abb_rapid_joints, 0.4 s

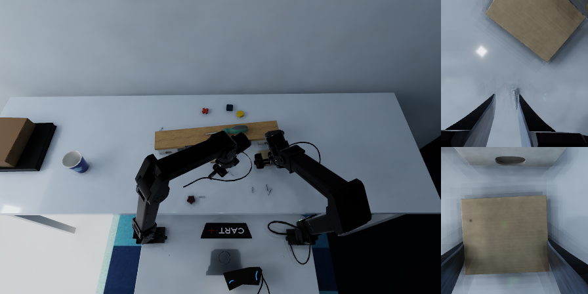R joints 21 83 49 -31 6 12, 303 -194 15, 41 6 -91, 17 -99 1, 80. L joints -55 112 93 -65 -4 -96, 247 -4 46, 11 -2 -99, 68 -72 9, 22. Camera -145 6 933, 49 1 -87, 1 -100 -1
T_ROB_R: MoveAbsJ [21.3,82.9,48.7,-31.1,5.8,11.8], vmax, fine, tool0;
T_ROB_R: g_MoveTo 79.6;
T_ROB_L: MoveAbsJ [-54.7,112.0,92.8,-65.2,-3.6,-96.0], vmax, fine, tool0;
T_ROB_L: g_MoveTo 22.1;

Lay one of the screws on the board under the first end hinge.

T_ROB_R: MoveAbsJ [21.3,82.9,48.7,-31.2,5.8,11.8], vmax, fine, tool0;
T_ROB_R: g_MoveTo 39.0;
T_ROB_L: MoveAbsJ [-56.5,113.9,95.5,-65.3,-3.3,-100.9], vmax, fine, tool0;
T_ROB_L: g_MoveTo 22.2;
